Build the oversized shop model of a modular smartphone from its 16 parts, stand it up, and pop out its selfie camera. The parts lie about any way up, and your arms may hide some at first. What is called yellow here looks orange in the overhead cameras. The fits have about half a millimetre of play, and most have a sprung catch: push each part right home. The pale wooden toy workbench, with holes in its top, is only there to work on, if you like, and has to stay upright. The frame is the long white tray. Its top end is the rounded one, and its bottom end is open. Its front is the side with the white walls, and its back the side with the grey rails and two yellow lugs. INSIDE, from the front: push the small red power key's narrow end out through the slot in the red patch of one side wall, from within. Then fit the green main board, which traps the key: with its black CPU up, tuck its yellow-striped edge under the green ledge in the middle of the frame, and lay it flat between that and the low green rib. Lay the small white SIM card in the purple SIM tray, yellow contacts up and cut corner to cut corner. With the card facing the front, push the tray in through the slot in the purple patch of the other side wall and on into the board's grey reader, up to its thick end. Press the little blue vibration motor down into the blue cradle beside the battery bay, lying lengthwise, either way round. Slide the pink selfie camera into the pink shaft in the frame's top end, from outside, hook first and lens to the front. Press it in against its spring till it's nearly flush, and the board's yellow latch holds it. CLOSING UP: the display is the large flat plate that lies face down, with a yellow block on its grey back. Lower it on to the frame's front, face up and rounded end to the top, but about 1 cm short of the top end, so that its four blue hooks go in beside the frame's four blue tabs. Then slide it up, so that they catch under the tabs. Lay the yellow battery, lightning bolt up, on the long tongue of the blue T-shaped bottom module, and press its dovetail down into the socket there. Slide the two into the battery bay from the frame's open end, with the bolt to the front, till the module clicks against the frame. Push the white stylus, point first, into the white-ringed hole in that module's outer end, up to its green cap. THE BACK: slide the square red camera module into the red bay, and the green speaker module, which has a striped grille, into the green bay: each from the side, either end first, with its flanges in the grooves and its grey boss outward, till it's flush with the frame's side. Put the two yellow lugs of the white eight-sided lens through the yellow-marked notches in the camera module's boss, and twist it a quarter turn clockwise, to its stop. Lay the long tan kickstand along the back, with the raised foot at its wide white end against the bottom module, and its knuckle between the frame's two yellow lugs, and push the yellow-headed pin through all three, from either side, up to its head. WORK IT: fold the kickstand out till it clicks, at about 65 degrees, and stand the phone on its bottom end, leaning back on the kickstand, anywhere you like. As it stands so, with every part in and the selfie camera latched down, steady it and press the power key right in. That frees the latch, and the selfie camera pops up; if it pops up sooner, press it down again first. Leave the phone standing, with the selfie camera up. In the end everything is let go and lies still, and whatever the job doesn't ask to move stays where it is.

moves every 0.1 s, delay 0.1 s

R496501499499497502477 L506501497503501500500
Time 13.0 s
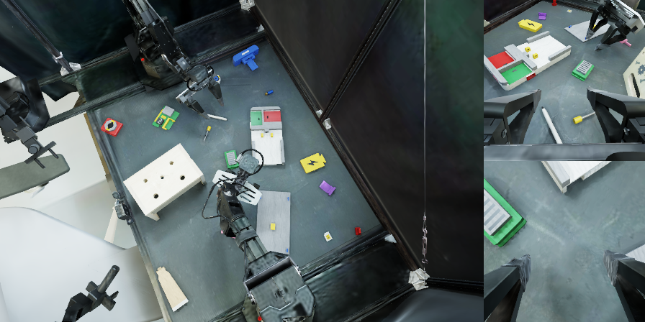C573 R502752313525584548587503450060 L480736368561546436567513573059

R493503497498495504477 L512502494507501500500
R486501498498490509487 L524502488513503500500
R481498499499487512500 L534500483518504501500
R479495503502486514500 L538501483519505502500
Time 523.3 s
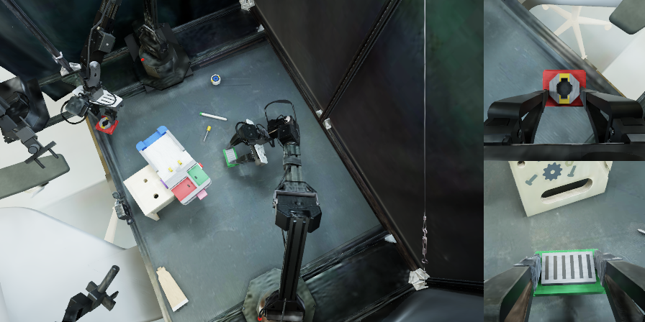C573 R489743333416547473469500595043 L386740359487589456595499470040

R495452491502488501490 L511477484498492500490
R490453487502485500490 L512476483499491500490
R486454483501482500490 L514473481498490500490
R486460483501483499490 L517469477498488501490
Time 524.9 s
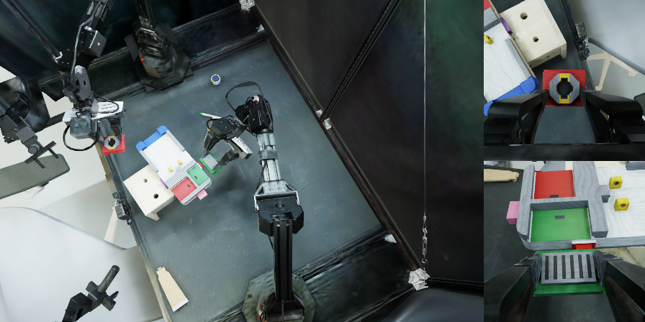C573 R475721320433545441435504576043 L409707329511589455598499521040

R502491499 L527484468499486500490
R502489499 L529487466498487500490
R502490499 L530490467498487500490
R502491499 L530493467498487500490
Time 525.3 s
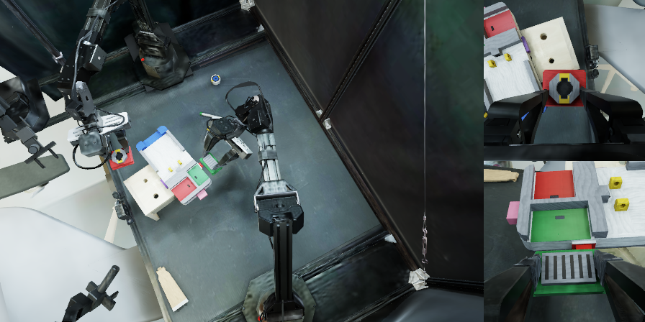C573 R475721320433545441435504576043 L418705318517589458593499536040

R503490499 L530497467498487500490
R503490499 L531499466498488500490
R502492500 L524498475498491500490
R502494500 L524500476498491500490
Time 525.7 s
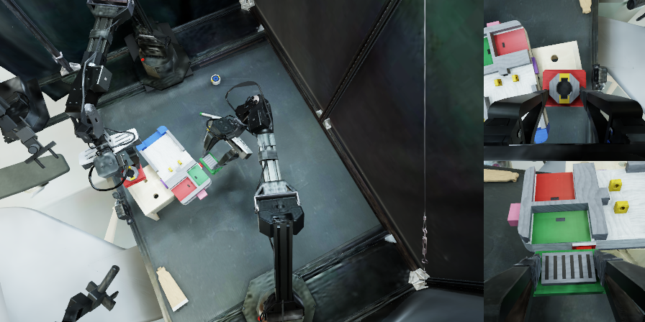C573 R475720320433546441435503576043 L426706306522589461588499548040

R502494500 L525503474498490500490
R502494500 L529505471498490500490
R503494500 L529505472498490500490
R502494500 L525502477498492499490
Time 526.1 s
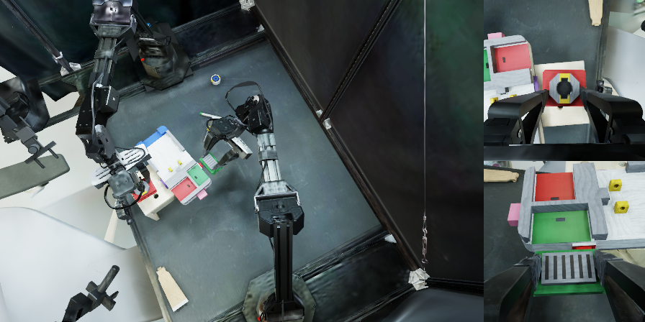C573 R475720320433546441435503576043 L433711297525590464582500557040

R502495500 L521500482498493499490
R502496500 L517498484497494500490
R502496500 L516497488497495500490
R502496500 L513494491497496499490
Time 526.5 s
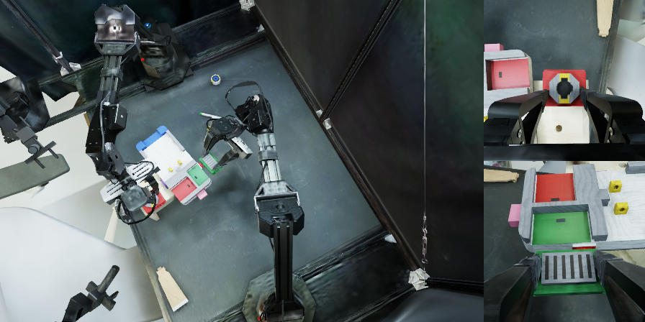C573 R475719320433546441435503576043 L438716291527590466579499562040

R502496500 L512492492497496499490
R502497500 L511492493497496499490
R502498500 L512492494497496499490
L512492494497497500490
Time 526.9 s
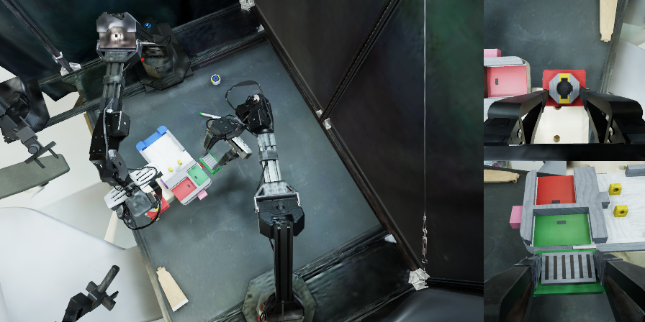C573 R475718320433546441435502576043 L440717288528590467577499564040

L512491494497497500490
L511490496498497499490
L508489498498497499490
L507487500497498499490
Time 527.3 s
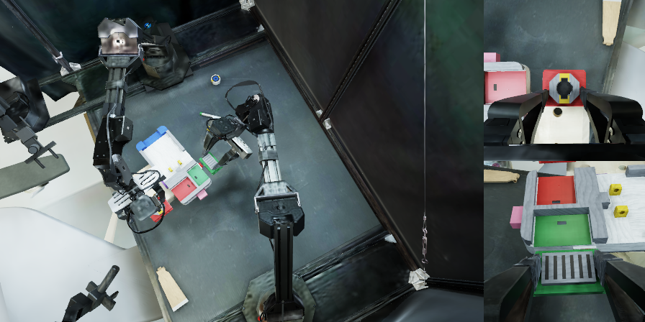C573 R475718320434546441435502576043 L442719286529590468576499565040

L506487500497499499490
L506487500497499499490
L505487500497499499490
L506487501497498499490
L505487500497499499490
L507487501497499499490
L506486500497499499490
L506486501497499500490
L506487501497499500490
L505486501497498499490
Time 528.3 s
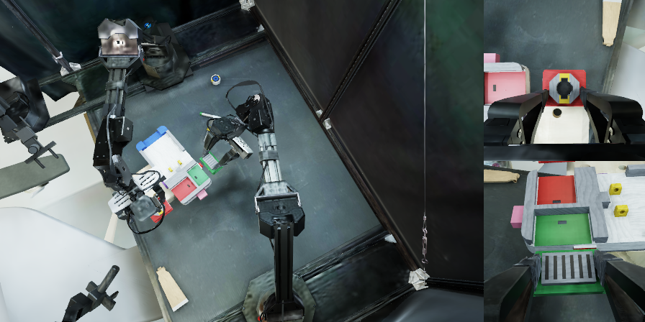C573 R476718320433546441435502576043 L442719286529590468575499566040

L506487501497499499490
L507487501497499499490
R499501499 L505487501
R498501499 L505487502
R497502496501500500490 L506488502
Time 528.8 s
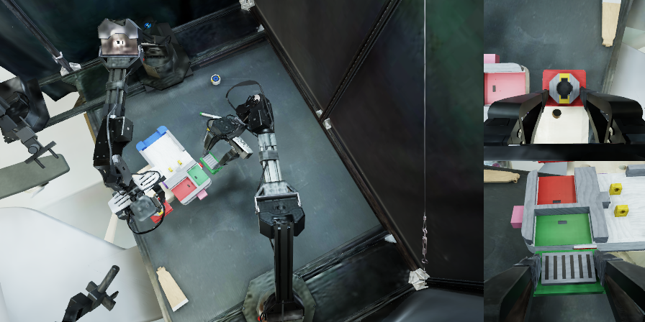C573 R476718320433546441435502576043 L442719286529590467576500566040

R496502494502500500490 L507487502
R495502493 L506488502
R495501494502500500490 L505488502
R496502496 L505488502
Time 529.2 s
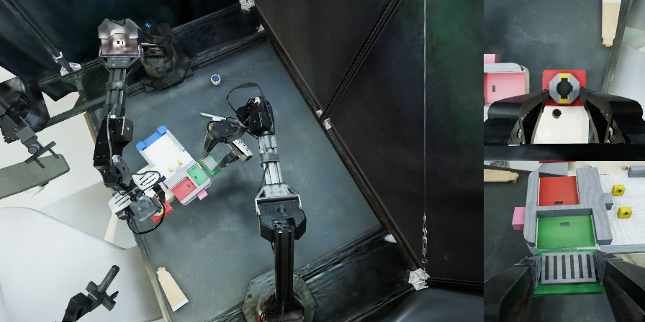C573 R476718318433547443436501576043 L442719286529590467576500566040

R496501498 L506488502
R496502498 L507487502
R496502498 L505488502
R497502499 L505488502
R496501498 L505488502
R496502498 L505488502
R496501498 L505487502
R497501499 L505487502
R496501498 L505487502
R497501499 L505487502
R497501498 L505487502
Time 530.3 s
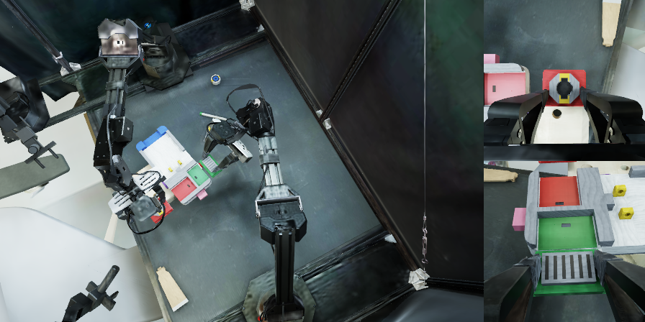C573 R475719318432547443436500577043 L442719286529590467576500566040

R497501499 L505490501
R497501498 L503495501
R496501498 L501497500
R497501499 L500498500
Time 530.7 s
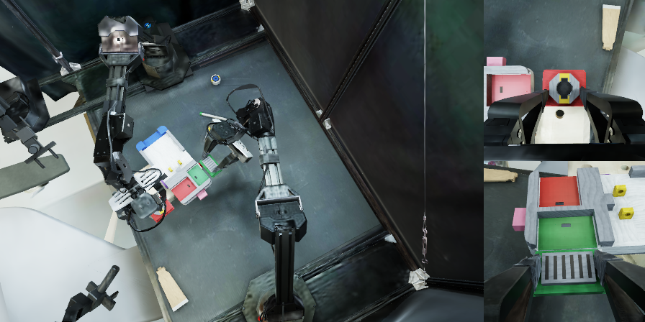C573 R475719318432547443436500577043 L443716286530589466575500566040

R497501499 L500498500
R497500499 L500498500
R497501499 L500498500
R497500499
R497500499 L500498500
R498502499 L500498500
R497501499 L500497500
R497500499
R497501499
R497500499
R496501498
R495501498
R494501497
R493501495
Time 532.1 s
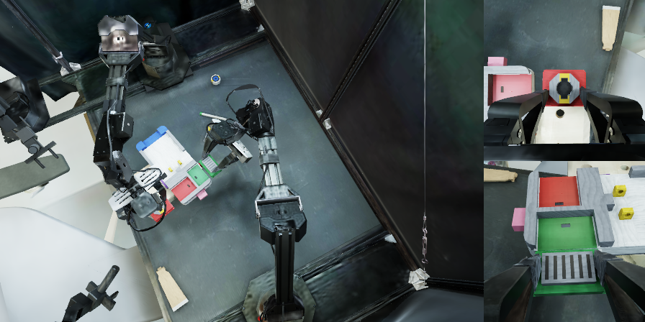C573 R475719318432547443436500577043 L443716286530589466575500566040

R492500495500498500490
R492500495
R493501495
R495501496
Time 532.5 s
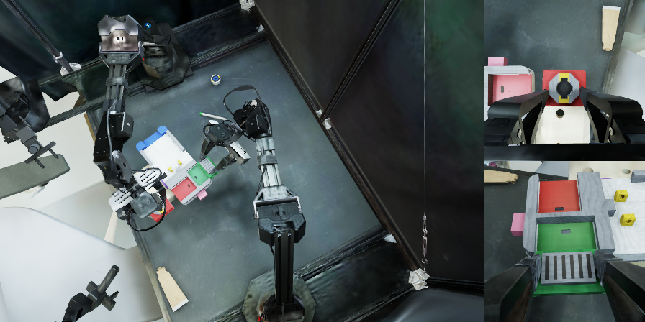C573 R473719316433547443435500576043 L443716286530589466575501566040

R496501498
R497501498
R497501498
R497501499
R497501498
R497501498
R497501499
R497501499
R497501498
R496501498
R497500498
R497501498
R497501498
R497501498
R497501498
R495501497
R494501496
R491501494
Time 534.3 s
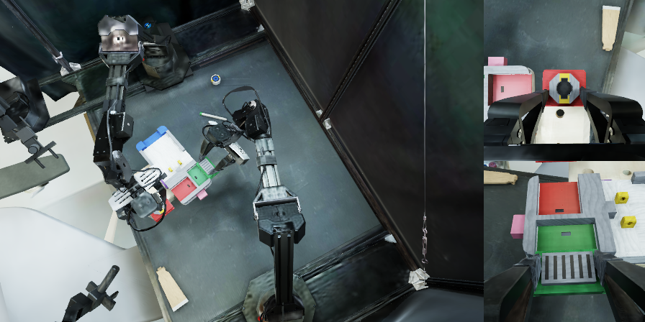C573 R473719316433547443435500576043 L443716286530589466575501566040

R490501492
R490501493
R490501494
R491502494
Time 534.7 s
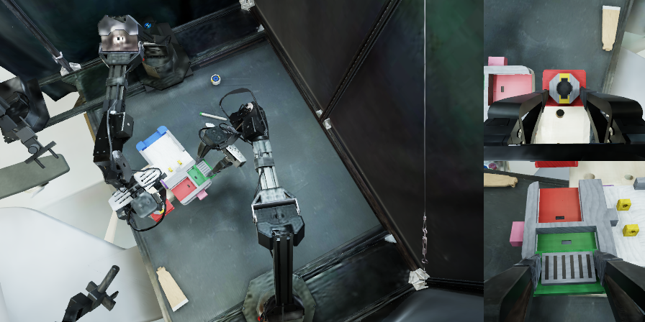C573 R471719314433548443435500576043 L443716286530589466575501566040

R490501493
R492502494
R493502495
R493501496
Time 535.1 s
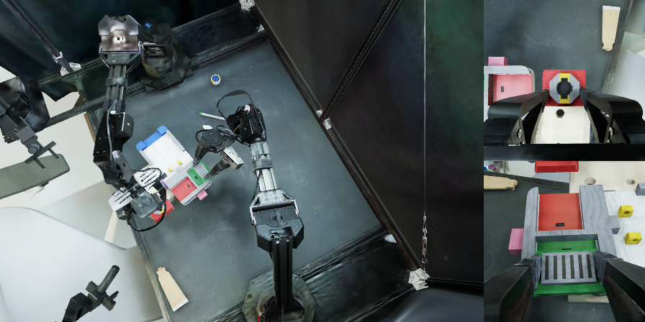C573 R469719313433548443435501576043 L443716286530589466575501566040

R495501497
R495502497
R495501498
R496501498
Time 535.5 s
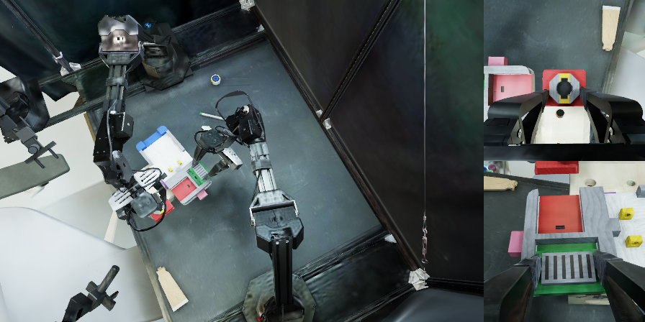C573 R469719312433548443435500576043 L443716286530589466575501566040

R496502498
R496502498
R496501498
R496501498
R497501498
R498501499
R498500499
R498502499
R498502499
R498502499
R498501499
R498501499
R498501499
R498502499
R498502499
R498502499
R498501499
R498502499
R498501499
R498501499 L501501501
R498501499 L503503503
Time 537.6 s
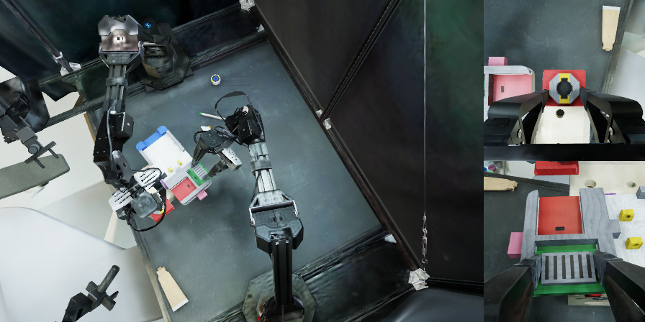C573 R468719312433548443435500576043 L443716286530589466575501566040

R498502499 L504504505
R498502499 L506506507
R498501499 L508505507
R498501499 L506505506
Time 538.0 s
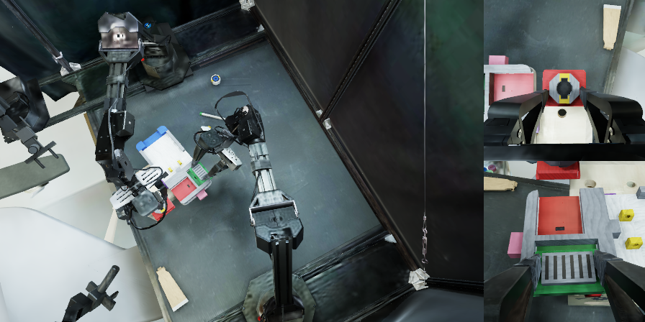C573 R468719312433548443435500576043 L444717287530589465575501566040

R498502499 L506505506
R498501499 L506505506
R498501499 L504504504
R498502499 L504503503
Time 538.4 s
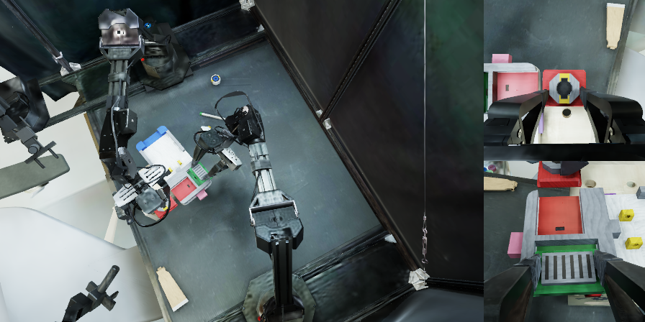C573 R468719312433548443435500576043 L445718289530589465575501566040

R498501499 L503503502
R498501499 L502503502
R498501499 L502501501
R498501499 L502502502
R498501499 L502501502
R498502499 L502502502
R498501499 L502502501
R498501499 L502502501
R498501499 L502501501
R498501499 L502501501
R498501499 L502501501
R498501499 L502501501
R498501499
R498501499 L501502501
R498502499
R498501499 L502501501
R498502499 L502501502
R498501499 L503501502
R498501499 L504501503
R498501499 L504500503
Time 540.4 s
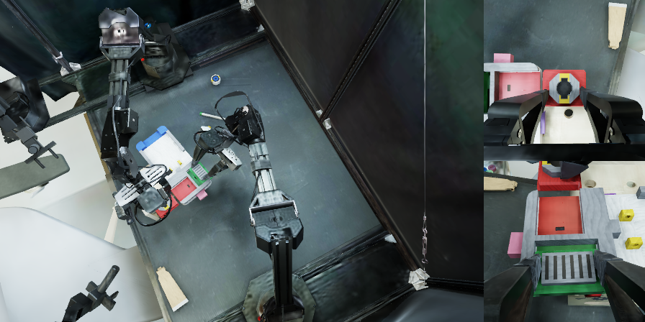C573 R468719312433548443435500576043 L446718289530589465575501566040

R498501499 L505499504
R498501499 L505500505
R498502499 L505501504
R498501499 L504500504500499500490
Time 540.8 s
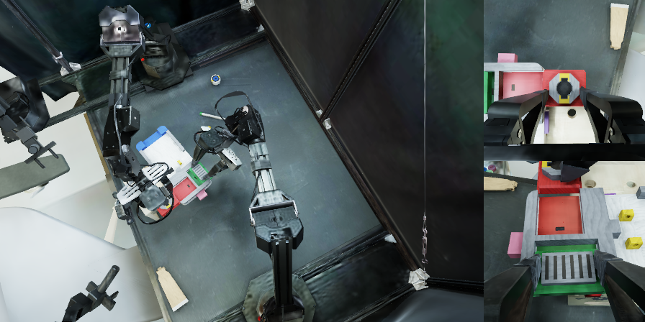C573 R468719312433548443435500576043 L447718290530589465575501566040

R498501498 L505501504
R498502499 L505501504
R498501499 L505502504
R498501499 L506501504
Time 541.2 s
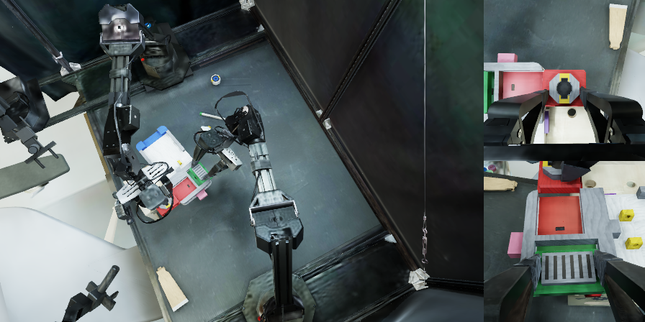C573 R468719312433548443435500576043 L447718290530588464575502566040

R498501499 L506502503
R498501499 L506501503
R498501499 L506502503
R498501498 L506502503
R498501499 L506502503
R497501499 L506501503
R498502499 L506501503
R498501499 L506502503
L506501503
R498501499 L506501503
R498501499 L506501503
R498501499 L506502503
L505501503
R498501499 L506501503
L506502503
R498502499 L506501503
R498501499 L506502503
R498501499 L506502503
R498501499 L506502503
R498501499 L506501503
R498501499 L506502503
R498502499 L506502502
L505502502
R498501499 L505502502
R498501499 L504502502
R498501499 L503502500
R499501499 L501503499
L501502499
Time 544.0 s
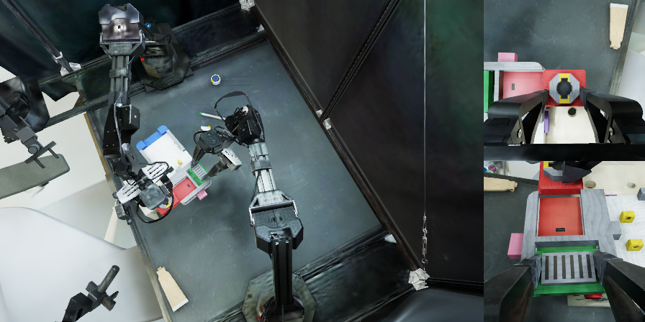C573 R468719312433547443435500576043 L447718291530589464575502567040

L501502498
L500502498
L500502498
L501503498
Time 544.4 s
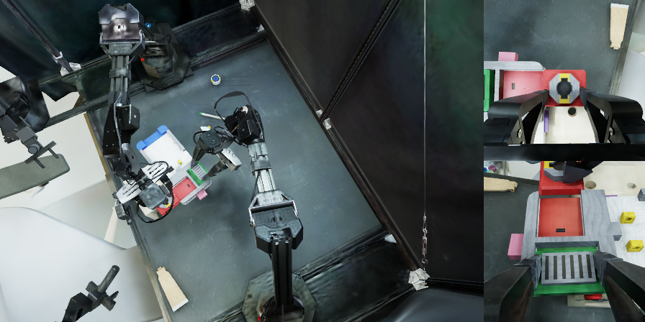C573 R468719312433547442435500576043 L447718291530589465574502567040

L501504498
L501503498
L501503498
L501503498
L501503498
L501502498
L500502499
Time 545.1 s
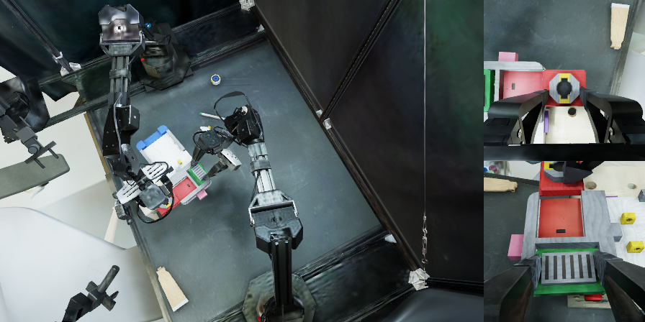C573 R468719312434547442435500576043 L447718291530589465574501567040

L500502499
L500502499
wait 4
L500502499
L499502499
L499502499
L497501498
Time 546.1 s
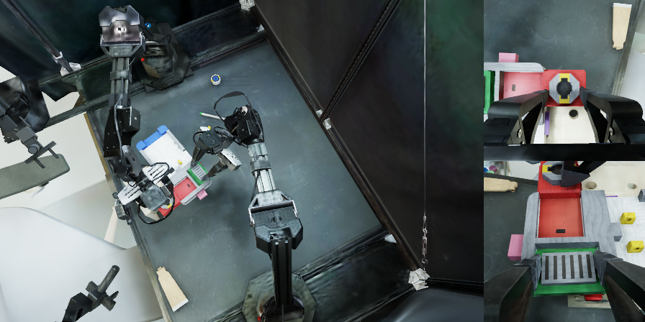C573 R468719312434547442434500576043 L447719291531589466574500567040

L497500498
L497501499
L496500498
L496500498
L497500498
L496500498
L496500498
L496500498
L497500499
L496500498
L496500499
L496500498
L497501499
L496501499
L496501499
L496500498
L496500498
L497501499
L498500499
L499501501
L500500502
L502499504
L505500507
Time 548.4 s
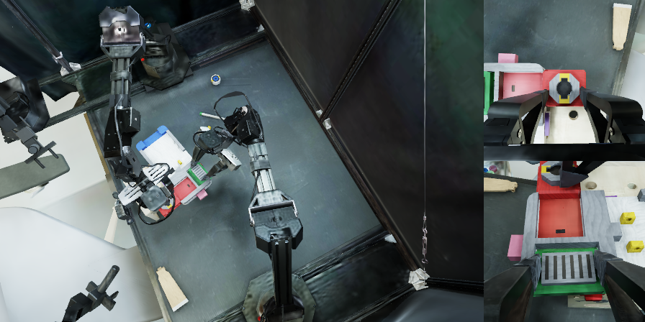C573 R468719312434547442434500576043 L448719290531589466574501567040

L507500509
L511500512
L514501514
L517501515
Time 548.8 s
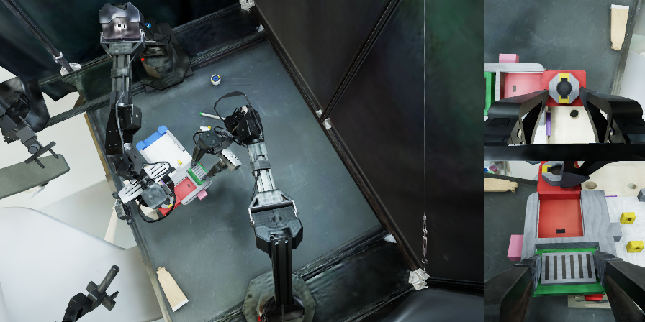C573 R468719312434547442434500576043 L448719291530588463575502566040

L520501517502498500490
L517500514
L511500511
L510500509
